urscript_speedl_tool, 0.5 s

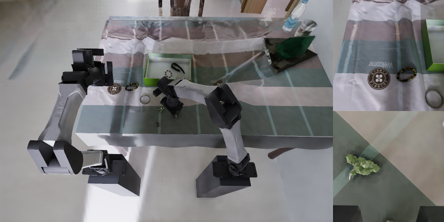R 47 873 463, -9 99 10, 74 0 67, 16. L -285 651 522, 3 66 75, 100 -1 -3, 74. Camera 886, 0 87 49, 100 0 0

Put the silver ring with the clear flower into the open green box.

speedl(in_tool([0.075, 0.042, -0.071, -0.01, 0.02, 0.01]), a=5) # right
rq_move(255) # right
speedl(in_tool([0.000, 0.000, 0.000, 0.00, 0.00, 0.00]), a=5) # left
rq_move(1) # left
